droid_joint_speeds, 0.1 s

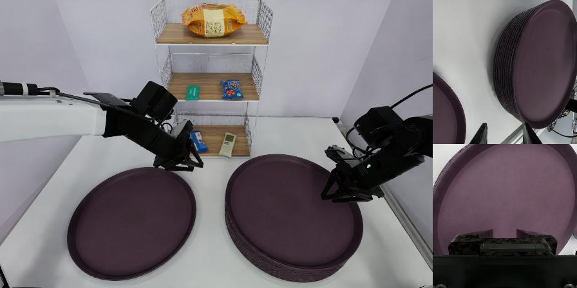R joints 14 77 56 -58 -23 13, 233 -273 145, 8 43 -90, -9 90 42, 33. L joints -39 102 79 -33 25 -39, 303 61 171, 12 -64 -76, -17 -77 62, 32. Camera -84 5 589, 75 0 -66, 1 -100 1

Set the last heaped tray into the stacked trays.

[0.44, 0.40, 0.36, 0.10, 0.09, 0.18, 0.64, 0.20, -0.27, -0.40, 0.13, 0.16, 0.13, 0.65]
